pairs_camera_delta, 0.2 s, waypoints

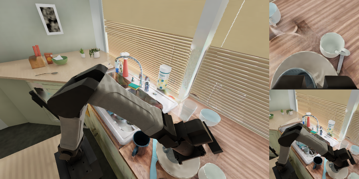R 200 274 451, 62 56 55, 7 66 -75, 7. Camera 611, 5 -80 -59

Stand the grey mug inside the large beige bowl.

position x=+5 y=+23 z=+16 rotation rx=+0.1 ry=+0.0 rz=-0.6 grip=-7
